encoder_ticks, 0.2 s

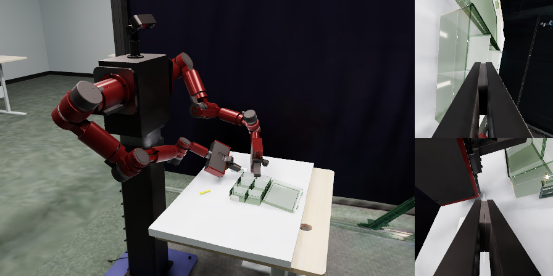R joints 130 -112 1 51 -21 -51 -58, 456 66 44, 78 38 -49, 6 -83 -55, 0. L joints -125 -112 101 -47 -48 53 -17, 559 22 54, 27 -86 -43, 13 -41 90, 0. Camera 848 -1413 748, -32 88 -34, 94 34 0
3531,775,2055,2626,1811,1467,1384,0,622,769,3196,1513,1496,2649,1858,0

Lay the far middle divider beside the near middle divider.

3528,772,2047,2607,1806,1477,1395,18,622,769,3196,1513,1496,2649,1858,0
